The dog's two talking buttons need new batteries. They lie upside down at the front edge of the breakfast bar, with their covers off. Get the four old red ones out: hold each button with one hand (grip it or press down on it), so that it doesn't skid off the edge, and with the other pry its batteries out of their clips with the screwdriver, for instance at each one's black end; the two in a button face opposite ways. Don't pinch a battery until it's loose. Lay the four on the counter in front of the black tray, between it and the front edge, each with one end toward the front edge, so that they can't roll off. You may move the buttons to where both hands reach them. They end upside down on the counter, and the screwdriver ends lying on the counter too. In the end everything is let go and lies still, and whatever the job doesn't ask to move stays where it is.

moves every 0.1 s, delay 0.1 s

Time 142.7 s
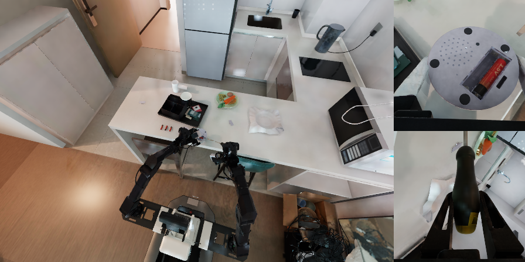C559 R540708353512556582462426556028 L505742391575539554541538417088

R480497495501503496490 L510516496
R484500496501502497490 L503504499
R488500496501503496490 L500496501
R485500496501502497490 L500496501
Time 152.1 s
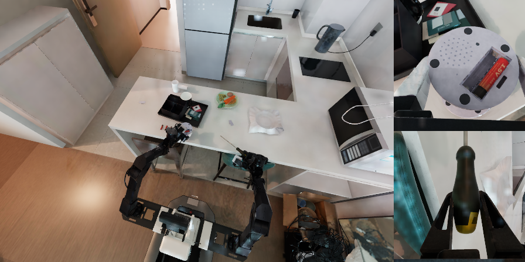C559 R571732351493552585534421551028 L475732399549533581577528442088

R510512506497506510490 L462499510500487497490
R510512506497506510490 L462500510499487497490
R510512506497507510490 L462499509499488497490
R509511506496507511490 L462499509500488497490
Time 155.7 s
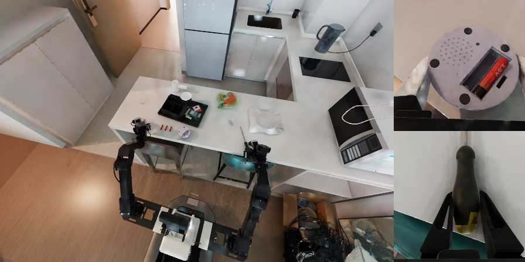C559 R585754368492565576599500511028 L388748422465537586593501537088

R498503500499500499490
R498503500
R499504499
R499504499
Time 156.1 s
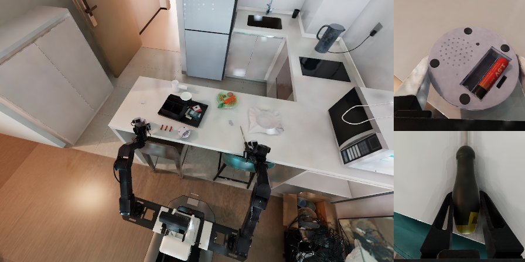C559 R585754369492565576599499511028 L388748421465537586593501537088

R499503499
R499504499
R499503500
R499504499
R499503500
R499503500
R499504500
R499504499
R499504499
R499503499
R499503499
R499503500
R499503500
R499504500
R499504500
R499504499
R499504499
R499503500
R499503499
R499503500
R499503500
R499503500
R499504500500500500528 L500500500500500500514
R499504500500500500528 L500500500500500500514
R498504499499500501522 L500500500500500500511
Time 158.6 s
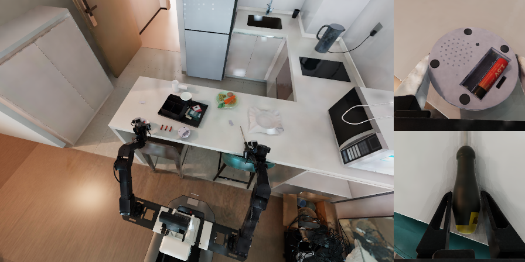C559 R585755368492565576599499511042 L388747422465536586593501537095

R499503499
R499503499 L500503500
R499503500 L500503500
R499502500
R500492496 L501489498499502500500
R500481493 L503477496499505500500
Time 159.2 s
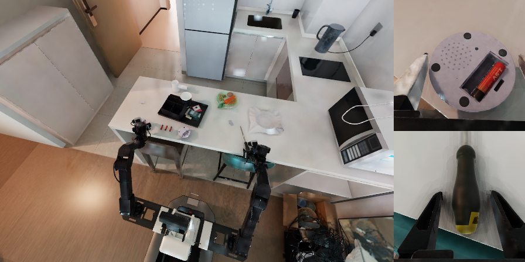C559 R585755368492565576599499511055 L389747421466537586593501537101

R500473489 L504473497499508501500
R502471485 L503476498498511501500
R502483489 L499489499498507501500
R502488488 L496496499498505501500
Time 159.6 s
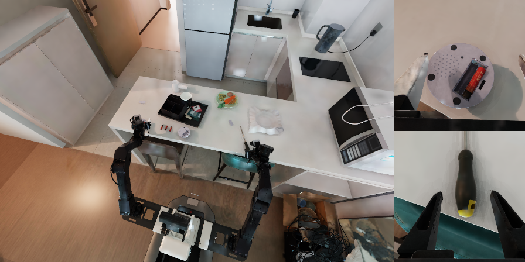C559 R586745364492564576599499511055 L392738421477538589597502524101

R500492485 L500500500496508501500
R501492484 L499500500496508501500
R501490487 L497497500498505501500
R501494490 L498498500499504500500
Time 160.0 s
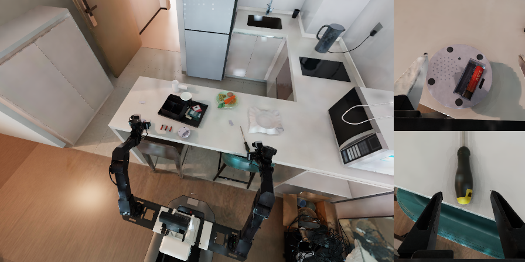C559 R586740360492564576599499511055 L393738421486542590599505513101

R500499494 L501499500496510501500
R500503497 L502500500494515502500
R499504498 L501498501494516502500
R499504498 L501500501494517502500
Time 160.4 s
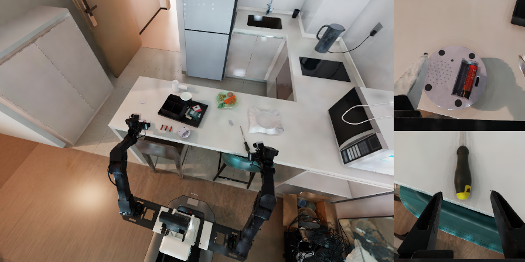C559 R586739358492564577599499511055 L395737421502547589600507495101

R499504499 L502501502494517501500
R499504499 L501503502493516501500
R499504499 L499502501496509501500
R499503499 L497501501
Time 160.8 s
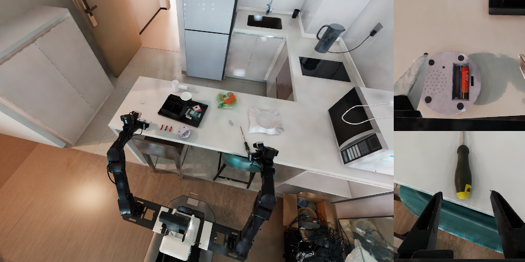C559 R586739358492564576599499511055 L397736421521553582595508470101

R500503499 L498502500
R499503499 L498503500
R499503499 L498503500
R499503499 L498504500
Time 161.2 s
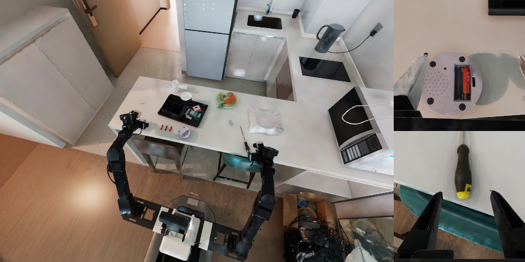C559 R586739358492564576599499511055 L397736421522553582595508469101

R499503499 L498503500
R500503499 L498503500
R499503499 L498503500
R499503499 L498503500
R499503499 L498503500
R499504499 L498502500
R500504499 L498502500
R499503499 L498502500
R500503500 L498502500
R500503500 L498502500
R499504499 L498502499
R499504499 L498502499
R500503500 L498501500
R500503500 L498501500
R499503500 L498501500
R499504499 L498501500
R499504499 L498501500
R500503500 L498501500
R499503500 L498501500
R500504499 L498502500
R500504499 L498502499
R500503500 L498502499
R499503500 L496509500499499501460
R499504500 L494515500499499501460
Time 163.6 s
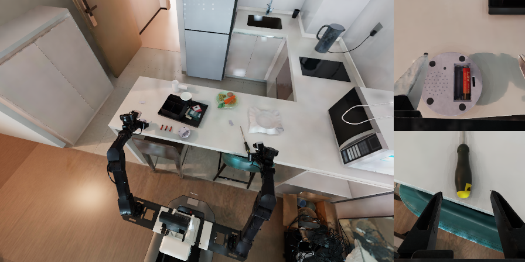C559 R586739358492564576599499511055 L397736421522553582595508469093

R499504500 L494515500499499501460
R499503500 L495515500499499501464
R500503500 L496512500500499501476
R499504499 L496511500500499501491
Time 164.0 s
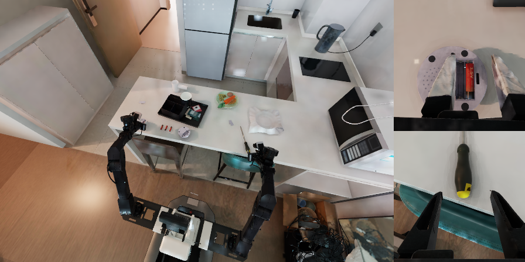C559 R586739358492564576599499511055 L396741421521554582595509470035

R499504499 L497508500
R499503500 L497507500
R499503500 L497508500
R499503500 L497510500
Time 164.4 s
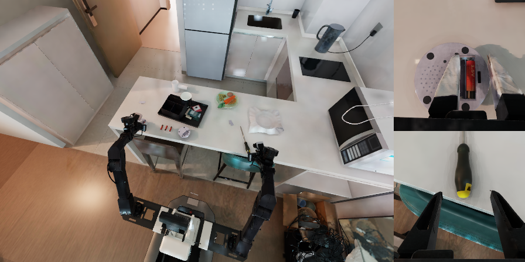C559 R586739357492564576599499511055 L396743421520554582595510470030

R499504500 L497509500
R499504500 L498505499
R499503500 L499502499
R499503500 L499502499
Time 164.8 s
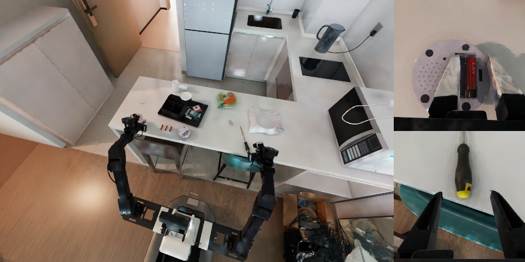C559 R586739357492564576599499511055 L396745422520553582595510470030

R500504500 L499502499
R500504500 L498502499
R499504500 L498502499
R499504500 L499502499
R499504500 L499502499
R500504500 L499502499
R499504500 L498502499
R499503500 L498502499
R499502500 L499502499
R500502500 L499502499
R500503499 L499502500
R500502500 L499503499
R499503500 L498502499
R499503500 L498501499
R500503500 L499502499
R500503500 L499502499
R499503500 L498502499
R499503500 L498502499
R500502500 L499502499
R500503500 L499502499
R499503500 L499502500
R499503500 L499502500
R500503500
R500503500 L499502499
R499502500 L499502499499500499476
R499502500 L499502499499500499476
R499503500 L499501500500500500489
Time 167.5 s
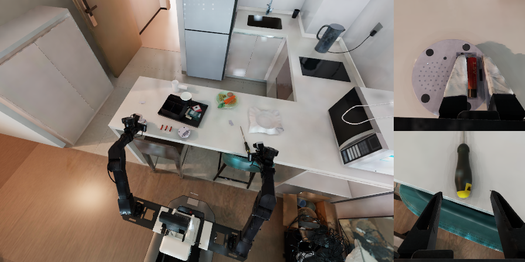C559 R586739357492564576599499511055 L396745421520554582595510470013

R500503500
R500503500
R499503500
R499503500
R500502500
R500503500 L502493499
R499503500 L505486499499499499500
R499503500 L515483500498499498500
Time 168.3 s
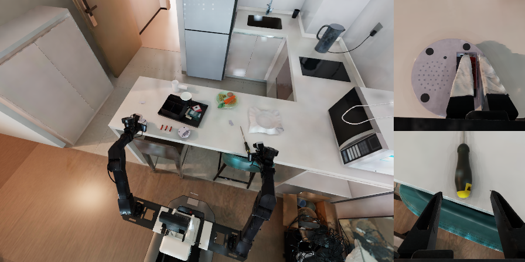C559 R586739357492564576599499511055 L396745421520555581595509471009

R499503500 L524482501499499498500
R500503500 L535491501499499498500
R500502500 L540500500497498498500
R499503500 L530502500
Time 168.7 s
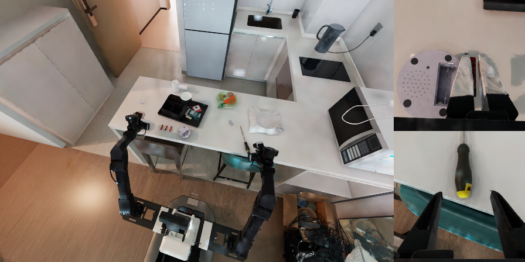C559 R586739357492564576599499511055 L404741421518556581597505475009

R499503500 L529508501498500499500
R500503500 L526513502498498498500
R500502500 L524513501
R499502500 L520513500499501499500
